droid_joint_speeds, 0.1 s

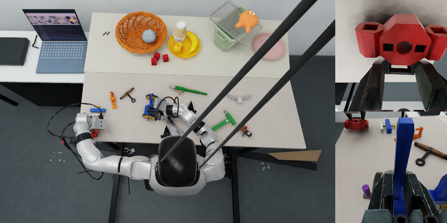R joints -50 -12 36 11 23 24 39, 288 131 76, 12 93 -35, 99 -13 0, 10. L joints -28 90 -30 34 12 -20 -72, 195 425 23, -4 19 -98, -100 -6 3, 31. Camera -37 39 1046, 31 0 -95, 1 -100 1

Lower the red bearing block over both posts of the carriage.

[0.00, 0.00, 0.00, 0.00, 0.00, 0.00, 0.00, 1.00, 0.06, -0.06, 0.07, -0.53, -0.25, 1.84, -0.36, 1.00]
